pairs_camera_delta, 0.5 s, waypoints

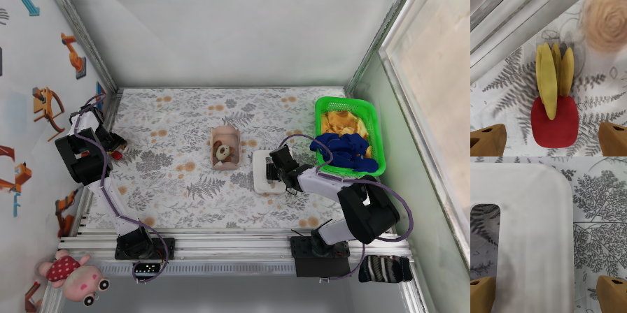R 180 54 1023, 0 -7 100, 100 -2 0, 71. L -499 -9 1068, 0 50 86, 56 -71 42, 66. Camera 952, 1 -49 -87

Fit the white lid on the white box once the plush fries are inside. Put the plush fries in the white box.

R: position x=+0 y=+0 z=+1 rotation rx=+0.1 ry=+0.0 rz=+0.0 grip=-1 | L: position x=+2 y=+7 z=+13 rotation rx=+0.5 ry=-0.6 rz=-0.7 grip=-1
